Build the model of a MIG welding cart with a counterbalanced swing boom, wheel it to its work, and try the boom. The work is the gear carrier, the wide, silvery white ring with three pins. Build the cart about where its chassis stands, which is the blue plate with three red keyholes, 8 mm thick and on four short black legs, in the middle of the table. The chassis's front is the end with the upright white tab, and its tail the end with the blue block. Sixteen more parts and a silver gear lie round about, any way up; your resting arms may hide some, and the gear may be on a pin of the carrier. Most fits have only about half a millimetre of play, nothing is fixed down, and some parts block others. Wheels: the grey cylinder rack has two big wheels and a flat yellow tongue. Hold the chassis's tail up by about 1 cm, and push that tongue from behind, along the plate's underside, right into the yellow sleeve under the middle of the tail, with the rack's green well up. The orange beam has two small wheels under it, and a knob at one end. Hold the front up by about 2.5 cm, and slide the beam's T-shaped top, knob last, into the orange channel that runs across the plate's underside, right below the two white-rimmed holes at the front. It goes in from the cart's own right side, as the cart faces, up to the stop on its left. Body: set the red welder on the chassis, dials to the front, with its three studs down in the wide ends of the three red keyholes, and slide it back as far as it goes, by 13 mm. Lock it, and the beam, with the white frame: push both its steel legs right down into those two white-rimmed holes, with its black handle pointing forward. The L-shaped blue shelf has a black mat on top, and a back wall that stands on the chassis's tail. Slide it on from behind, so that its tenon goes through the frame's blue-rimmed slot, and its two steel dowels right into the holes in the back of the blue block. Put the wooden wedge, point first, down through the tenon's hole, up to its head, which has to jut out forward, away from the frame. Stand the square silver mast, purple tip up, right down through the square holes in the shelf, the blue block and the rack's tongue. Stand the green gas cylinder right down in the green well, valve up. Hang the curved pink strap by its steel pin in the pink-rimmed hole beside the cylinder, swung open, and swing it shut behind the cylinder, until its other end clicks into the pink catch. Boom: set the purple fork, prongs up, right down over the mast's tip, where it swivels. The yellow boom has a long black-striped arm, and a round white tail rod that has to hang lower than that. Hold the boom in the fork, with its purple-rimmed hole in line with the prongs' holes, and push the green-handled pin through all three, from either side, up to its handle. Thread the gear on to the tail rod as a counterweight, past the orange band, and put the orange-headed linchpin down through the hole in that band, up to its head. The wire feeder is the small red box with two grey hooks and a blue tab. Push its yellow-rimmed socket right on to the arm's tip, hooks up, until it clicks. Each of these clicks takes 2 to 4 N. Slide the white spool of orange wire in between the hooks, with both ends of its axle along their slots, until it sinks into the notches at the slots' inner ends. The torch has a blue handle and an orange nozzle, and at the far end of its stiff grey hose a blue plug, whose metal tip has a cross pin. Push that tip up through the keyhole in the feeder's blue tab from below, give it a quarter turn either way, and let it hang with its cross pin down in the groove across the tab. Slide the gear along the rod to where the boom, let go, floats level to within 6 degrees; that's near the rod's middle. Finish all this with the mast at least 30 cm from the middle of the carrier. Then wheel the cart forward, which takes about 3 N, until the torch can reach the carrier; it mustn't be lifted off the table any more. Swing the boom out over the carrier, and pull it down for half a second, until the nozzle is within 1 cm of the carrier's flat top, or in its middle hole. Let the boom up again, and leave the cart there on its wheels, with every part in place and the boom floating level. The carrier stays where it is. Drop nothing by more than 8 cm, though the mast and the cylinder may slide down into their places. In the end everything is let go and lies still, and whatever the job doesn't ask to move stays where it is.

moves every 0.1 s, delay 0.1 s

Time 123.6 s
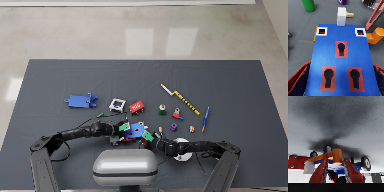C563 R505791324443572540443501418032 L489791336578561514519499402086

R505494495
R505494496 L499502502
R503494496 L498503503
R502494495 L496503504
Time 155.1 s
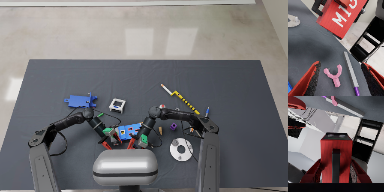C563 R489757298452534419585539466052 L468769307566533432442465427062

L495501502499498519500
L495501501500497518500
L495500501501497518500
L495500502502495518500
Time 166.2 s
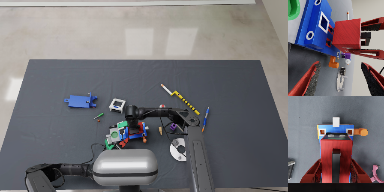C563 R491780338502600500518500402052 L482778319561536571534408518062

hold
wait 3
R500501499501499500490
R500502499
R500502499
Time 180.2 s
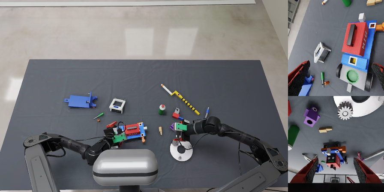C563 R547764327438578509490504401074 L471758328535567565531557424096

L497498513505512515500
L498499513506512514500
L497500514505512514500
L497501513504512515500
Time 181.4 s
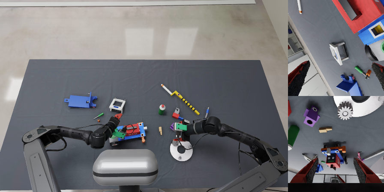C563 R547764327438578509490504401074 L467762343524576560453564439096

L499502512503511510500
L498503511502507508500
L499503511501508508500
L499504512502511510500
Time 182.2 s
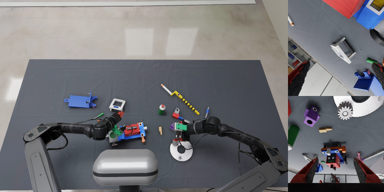C563 R547764327438578509490504401074 L465766351520579558424550458096

L499505511501509508500
L499506513501510509500
L499505513501509508500
L500505513501509508500
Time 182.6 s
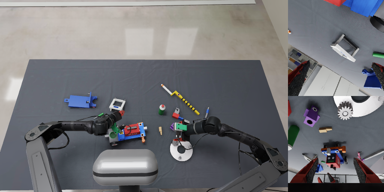C563 R547764327438578509490504401074 L464768355518581556415542468096

L500506513501509508500
L500506514501509508500
L500504508501506505500
L500505508501506504500
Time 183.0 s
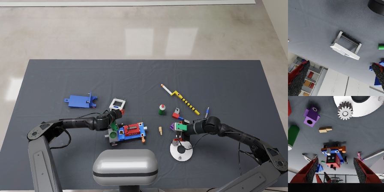C563 R547764327438578509490504401074 L464771360516582555407531481096

L500507510501508506500
L499508513500508507500
L501506509500507505500
L501507509500507504500
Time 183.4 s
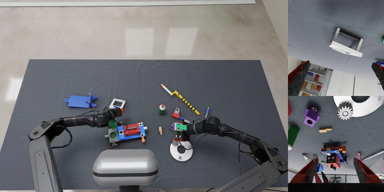C563 R547764327438578509490504401074 L463773365515583554403523492096

L500508510500508505500
L499510511500507506500
L500509511500507506500
L502509509500507505500
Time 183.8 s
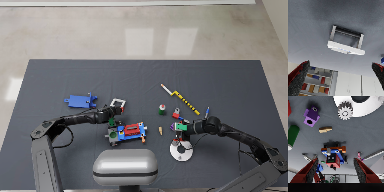C563 R547764327438578509490504401074 L462775369514584553401515502096

L501508508500506504500
L501508507500505503500
L501508507500504503500
L501507506500504503500
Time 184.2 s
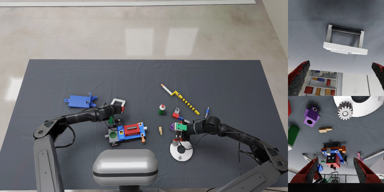C563 R547764327438578509490504401074 L462778373513584552401509510096

L502506505499504502500
L501505504499503502500
L500504505500503502500
L501504504500503502500
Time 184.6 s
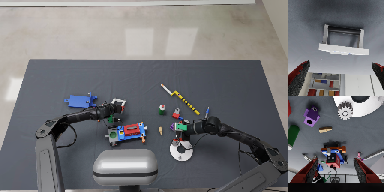C563 R547764327438578509490504401074 L462780375513585552401506515096

L501505503
L502504502500502501500
L502504502
L501503502500502501500
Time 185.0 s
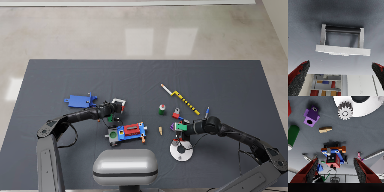C563 R547764327438578509490504401074 L462782376512585551402504517096

L501503502
L501503502
L501503502500502501500
L501502501
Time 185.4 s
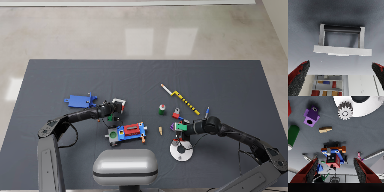C563 R547764327438578509490504401074 L461783377512585551402503519096

L501502501
L502502501500501501500
L501503501
L501502502500502501500
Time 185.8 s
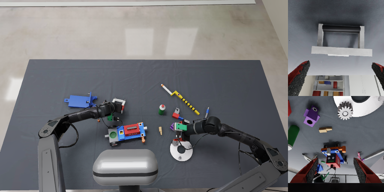C563 R547764327438578509490504401074 L461783378512585551402502520096

L500502501
L500502501
L501502501499501500500
L501503502499502501500
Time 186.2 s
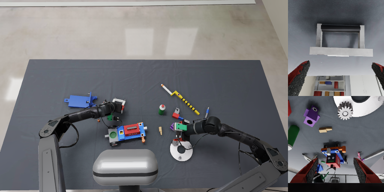C563 R547764327438578509490504401074 L461784379512585551402501521096

L501502501
hold
hold
hold
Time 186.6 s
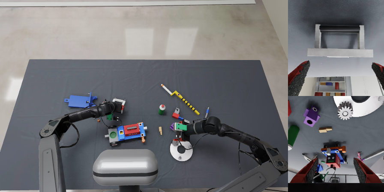C563 R547764327438578509490504401074 L461785379512586550403500522096

hold
L503505502
L503511505
L504514506
L504512504
L504511504
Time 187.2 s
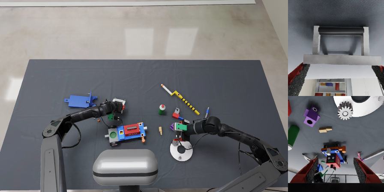C563 R547764327438578509490504401074 L462788381512586550403501522096

L503512506
L502514508
L502511506
L503508503
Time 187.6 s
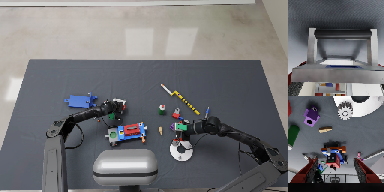C563 R547764327438578509490504401074 L463793383512586550403501522096

L502505503
L501503502
hold
L500500500500500500460
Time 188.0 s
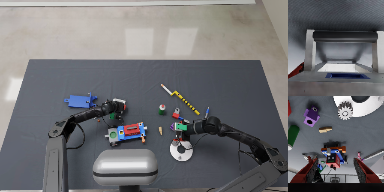C563 R547764327438578509490504401074 L463795384512586550403501523096

L500500500501500500460
L500500500500500500460
L499501500500500500460
L499500500500499500460
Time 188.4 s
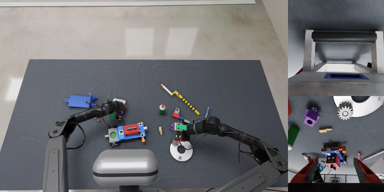C563 R547764327438578509490504401074 L463795384512586550403500523082

L500500500500499500460
L500496500
L500492500
L499481501
L499472500
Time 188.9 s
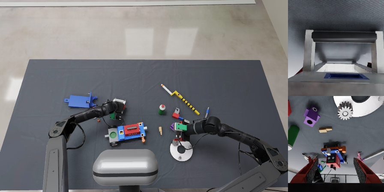C563 R547764327438578509490504401074 L464794383512586549403501523082

L498461505
L495458507
L495471507
L496485506
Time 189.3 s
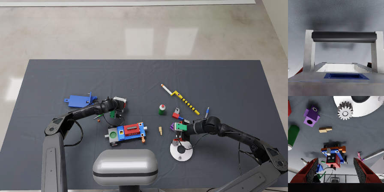C563 R547764327438578509490504401074 L465784383513586549403502523082

L496495503
L497496502
L497496502
L498497502
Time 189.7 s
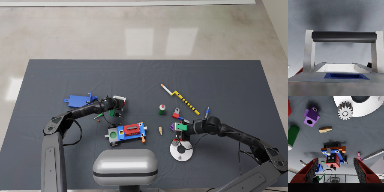C563 R547764327438578509490504401074 L465782383513586549403501523082

L499497502
hold
hold
hold
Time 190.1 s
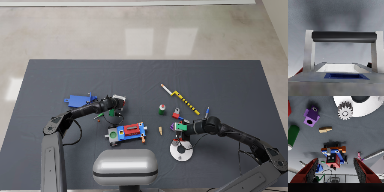C563 R547764327438578509490504401074 L464781384513586550403501523082

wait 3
L502498499499499498490
L504496498499497496490
L507492498498494494490
L509490496497493493490
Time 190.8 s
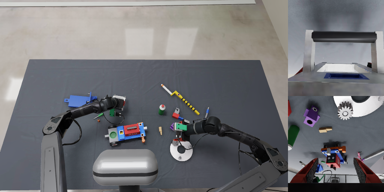C563 R547764327438578509490504401074 L465780383513586549402505518082

L512487496497492491490
L515485494496490489490
L517484493495489488490
L518482492495488487490
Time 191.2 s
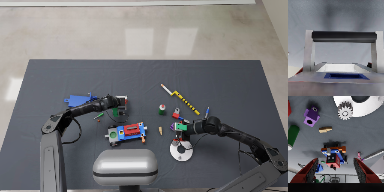C563 R547764327438578509490504401074 L469776381518587546402519503082

L519480491494487486490
L520479489493486486490
L520478488492485486490
L521477486491485485490
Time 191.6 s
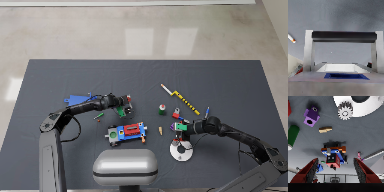C563 R547764327438578509490504401074 L475769377525587542409537479082

L521476485490485485490
L520476484489484486490
L520475483488483486490
L520475481488483486490
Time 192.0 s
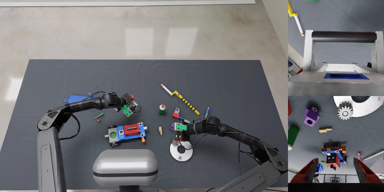C563 R547764327438578509490504401074 L482761371533587536428548450082

L519476480487483487490
L518477479487484488490
L517477479486484489490
L516477477486484490490
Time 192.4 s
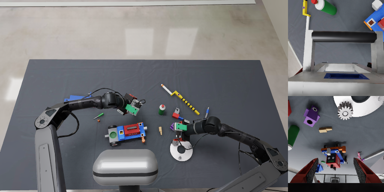C563 R547764327438578509490504401074 L489752362540587529454546424082

L514478478486484491490
L514480477486485491490
L513481478487485492490
L511482478487486494490
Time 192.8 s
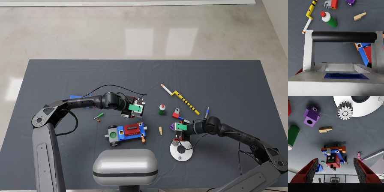C563 R547764327438578509490504401074 L493746355545587522478535409082

L510484479487487495490
L509485481488488495490
L509486481489489495490
L508488483490491496490
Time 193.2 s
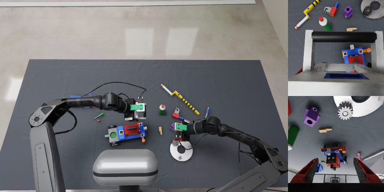C563 R547764327438578509490504401074 L496740347547587516501517402082

L506490485492492497490
L505492488493493498490
L505493489494495498490
L504495492495496499490
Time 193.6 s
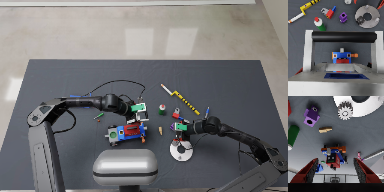C563 R547764327438578509490504401074 L498736341549586511514505401082

L504497494497498499490
L503498497
L503499498
L503500498
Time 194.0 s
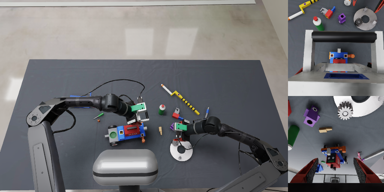C563 R547764327438578509490504401074 L498734339549586510519500402082

L503500499
L503500499
L502500499
L502500499
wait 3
